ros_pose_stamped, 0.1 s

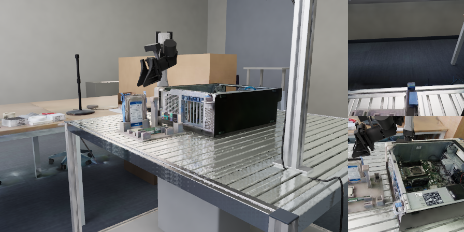R 484 -125 200, 48 -80 -35, -86 -51 -3, 46. Camera 1677 -135 283, -98 12 -18, 12 99 0
pose: {position: {x: 0.4837, y: -0.1249, z: 0.1998}, orientation: {x: 0.709, y: -0.415, z: 0.501, w: 0.272}}
gripper: {position: 0.0459}

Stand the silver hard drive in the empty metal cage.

pose: {position: {x: 0.4804, y: -0.1313, z: 0.1973}, orientation: {x: 0.713, y: -0.413, z: 0.492, w: 0.282}}
gripper: {position: 0.0463}
